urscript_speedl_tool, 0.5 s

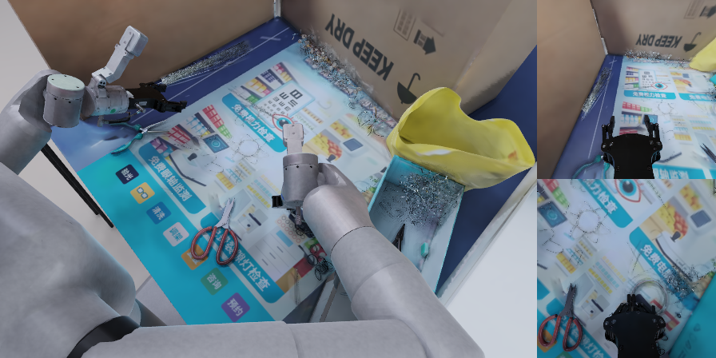R 50 782 413, -1 95 32, 100 1 2, 3. L -232 664 642, 57 56 60, 73 0 -69, 70. Camera 806, 0 85 53, 100 0 0

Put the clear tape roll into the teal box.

speedl(in_tool([0.015, 0.000, -0.050, 0.00, 0.00, 0.00]), a=5) # right
rq_move(255) # right
speedl(in_tool([0.000, 0.000, 0.000, 0.00, 0.00, 0.00]), a=5) # left
rq_move(0) # left
